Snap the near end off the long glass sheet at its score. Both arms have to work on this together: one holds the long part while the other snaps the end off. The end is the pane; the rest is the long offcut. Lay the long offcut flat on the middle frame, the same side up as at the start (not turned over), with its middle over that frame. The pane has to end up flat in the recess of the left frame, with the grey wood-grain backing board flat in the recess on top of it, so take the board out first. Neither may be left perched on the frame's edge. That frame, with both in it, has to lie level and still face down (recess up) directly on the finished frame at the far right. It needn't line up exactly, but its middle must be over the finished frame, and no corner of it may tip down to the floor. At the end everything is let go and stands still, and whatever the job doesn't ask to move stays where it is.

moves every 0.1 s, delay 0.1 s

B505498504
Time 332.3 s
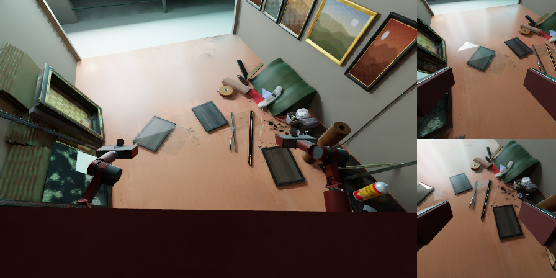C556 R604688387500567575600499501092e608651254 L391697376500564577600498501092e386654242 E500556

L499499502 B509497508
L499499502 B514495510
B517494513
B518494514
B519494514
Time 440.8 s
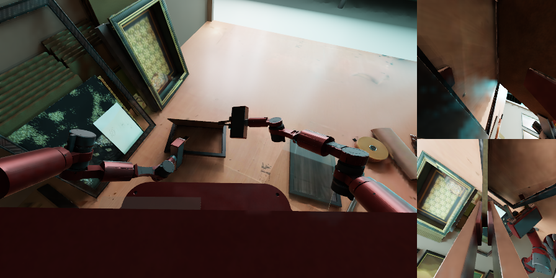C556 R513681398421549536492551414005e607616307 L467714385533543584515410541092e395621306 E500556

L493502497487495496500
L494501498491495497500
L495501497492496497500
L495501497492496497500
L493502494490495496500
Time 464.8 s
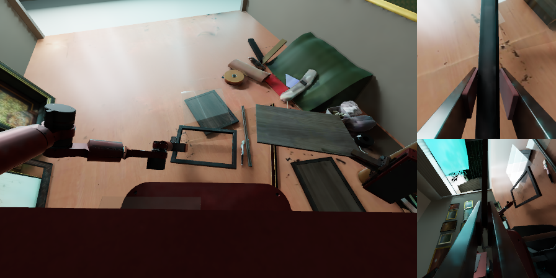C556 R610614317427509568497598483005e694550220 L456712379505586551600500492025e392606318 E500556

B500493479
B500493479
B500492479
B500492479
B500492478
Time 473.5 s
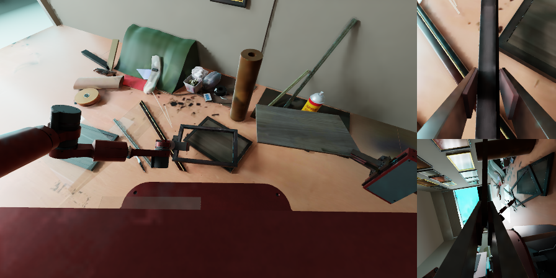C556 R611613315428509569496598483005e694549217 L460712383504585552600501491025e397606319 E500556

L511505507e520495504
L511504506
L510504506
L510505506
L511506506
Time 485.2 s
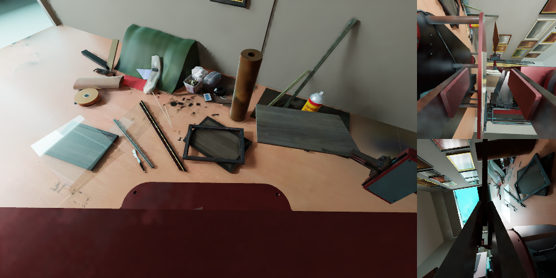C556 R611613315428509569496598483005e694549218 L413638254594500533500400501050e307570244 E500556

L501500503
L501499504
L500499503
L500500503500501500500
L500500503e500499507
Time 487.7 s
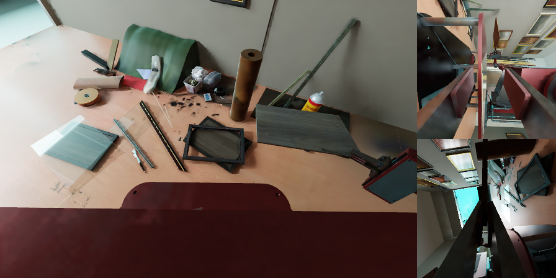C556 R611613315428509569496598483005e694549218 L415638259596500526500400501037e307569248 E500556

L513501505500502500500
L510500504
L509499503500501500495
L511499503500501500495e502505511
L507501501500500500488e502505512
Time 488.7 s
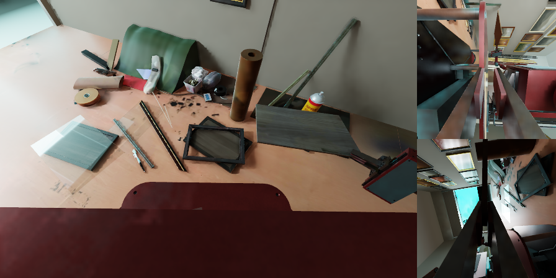C556 R611613315428509569496598483005e694549218 L423640261597501523501400501007e308574253 E500556

L495501503e501498510
L490499507
L488499507
L490499506
L491499505
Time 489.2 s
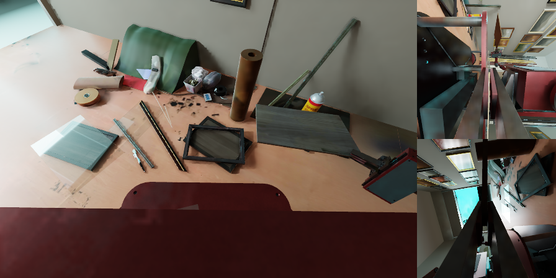C556 R611613315428509569496598483005e694549218 L419641264597501523500400501002e308573255 E500556

L489499506e500495508
L489499506e501495509
L491499507
L491499505
L492499504
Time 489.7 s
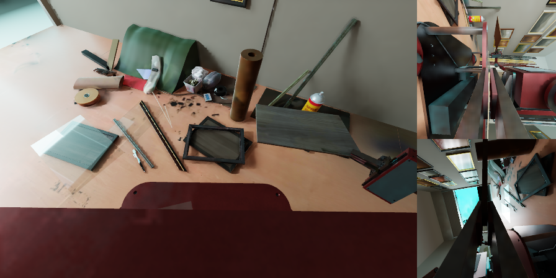C556 R611613315428509569496598483005e694549218 L413640267597501523501400501002e308570257 E500556

L493499504
L493500504e501498508
L494500503e502498510
L495499504
L496499503
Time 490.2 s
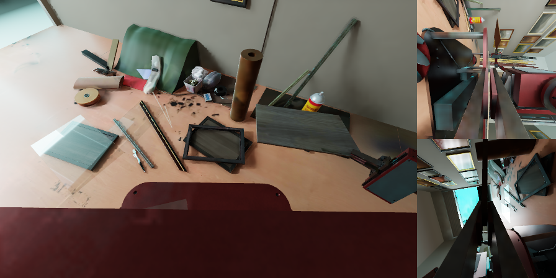C556 R611613315428509569496598483005e694549218 L410640268597501523501400501002e308568259 E500556

L497499502
L497499502
L496499502e502499509
L496499502e502499511
L498499503
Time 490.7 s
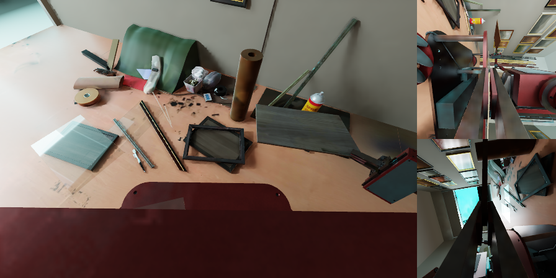C556 R611613315428509569496598483005e694549218 L407640269597501523501400501002e308567260 E500556

L498499502
L497500501
L497500501
L498499502
L497499502e502500509
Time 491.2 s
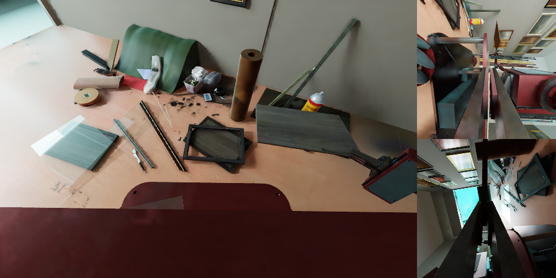C556 R611613315428509569496598483005e694549218 L406640271597501523501400501002e309566261 E500556

L497500501e502500511
L498499502
L498499502
L497499502
L498499501
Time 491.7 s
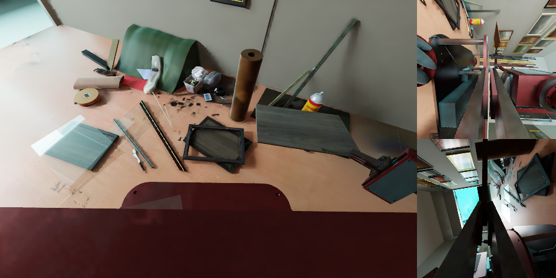C556 R611613315428509569496598483005e694549218 L405640271597501523501400501002e309566264 E500556

Le502501506
Le502501506
hold
hold
hold
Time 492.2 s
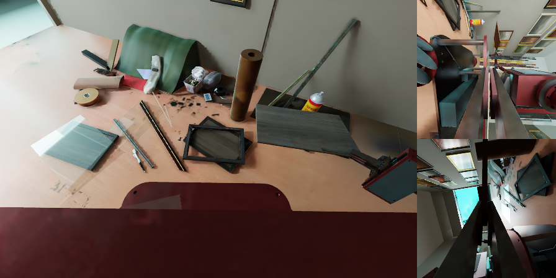C556 R611613315428509569496598483005e694549218 L404640272597501523501400501002e310566265 E500556

L500502500500500500521
L500503500500500499521
L495500498500500499535
L490497495500499500530
L488496494500499500506
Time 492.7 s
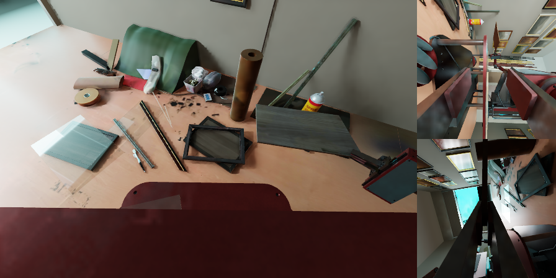C556 R611613315428509569496598483005e694549218 L403640271597500524499400501049e310567266 E500556

L488497493e499495501
L488497493500499501500e500495502
L489496494
L493497496
L497499493500498500500
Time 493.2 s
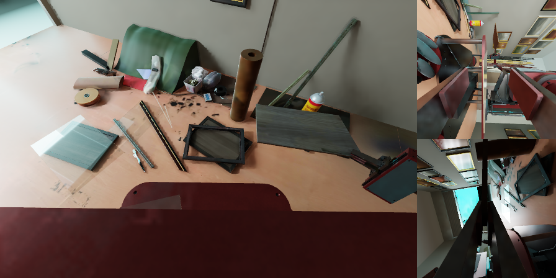C556 R611613315428509569496598483005e694549218 L397639268597500525500400501052e309564265 E500556

L500499489500496500500
L500499486500496500500
L500498486499496500500
L500498486499496500500
L500499486500496500500e501509501
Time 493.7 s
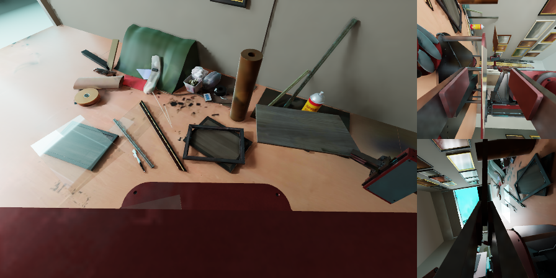C556 R611613315428509569496598483005e694549218 L397638261595500531500400501052e309566263 E500556

L500500491e501508503
L502500491499497499500
L503499488500496499500
L504499486499496500500
L504499487499496500500
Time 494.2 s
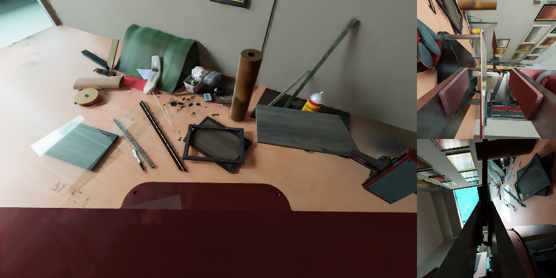C556 R611613315428509569496598483005e694549218 L397637255593500537500400501052e309570262 E500556

L503499487499496500500
L503500486500496500500
L504500486500496500500
L503500489499497500500
L503499489499497500500
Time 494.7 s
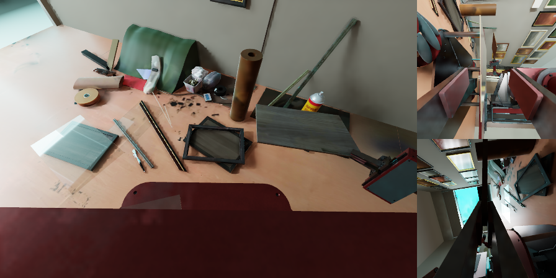C556 R611613315428509569496598483005e694549218 L399637248590500544500400501052e310577260 E500556

L503499487500496500500
L503500486499496500500
L504500486499496500500
L504499487500496500500
L504499487499496499500
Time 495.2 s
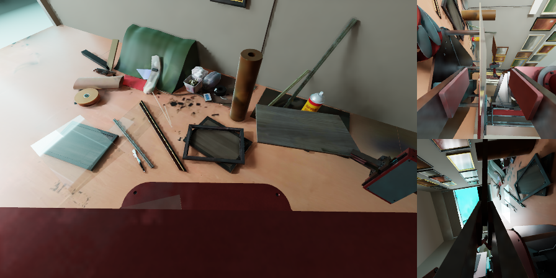C556 R611613315428509569497598483005e694549218 L401637241586500550500400500052e311585257 E500556

L504499486499496499500
L503500489500497500500
L503500489499497500500
L503499487499496500500
L503499486500495500500
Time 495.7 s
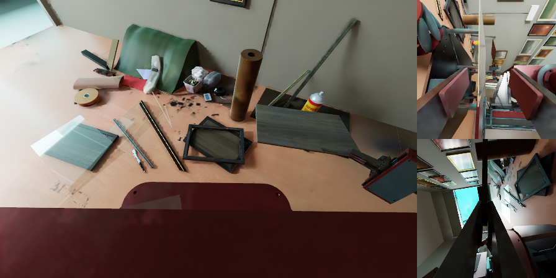C556 R611613315428509569497598483005e694549218 L403636235582500557499400501052e313593252 E500556

L503499486500496500500
L504499486499496500500
L504499487499496500500
L504500487500496500500
L503500489500497500500
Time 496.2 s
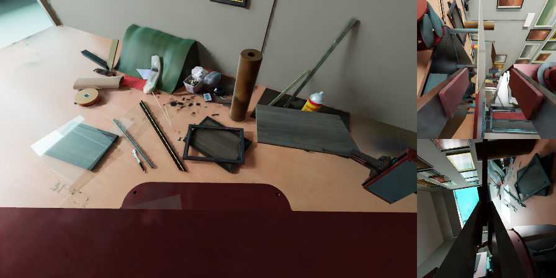C556 R611613315428509569497598483005e694549218 L404636229578500562499400501052e316601246 E500556

L503499490499497499500
L503499491500497500500
L502499491500497500500e503505487
L502500492
L502500492500498500500
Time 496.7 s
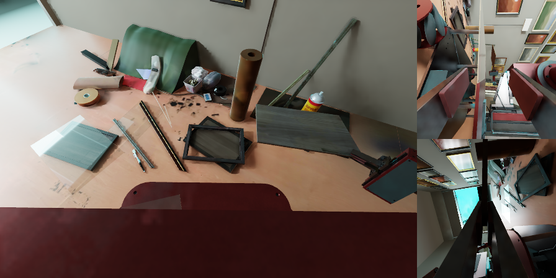C556 R611613315428509569497598483005e694549218 L406636223574500567499400501052e319606238 E500556

L502499493
L502499494499498500500
L501499495
L501500495500499500500
L501500496
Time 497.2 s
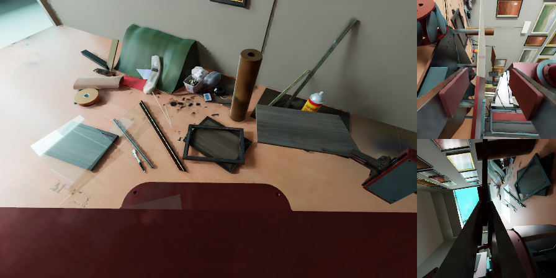C556 R611613315428509569497598483005e694549218 L406636220572500570499400501052e320609234 E500556

L501499496500498500500
L501499497
L501500497
L501500497
L501499497500499500500
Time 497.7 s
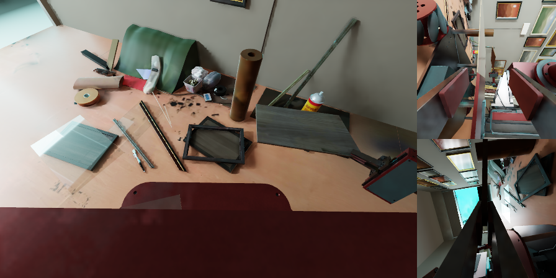C556 R611613315428509569497598483005e694549218 L407636218570500571499400501052e321610232 E500556

L501499497
L501500497
L501500497500499500500
L501500497
L501499497500499500500
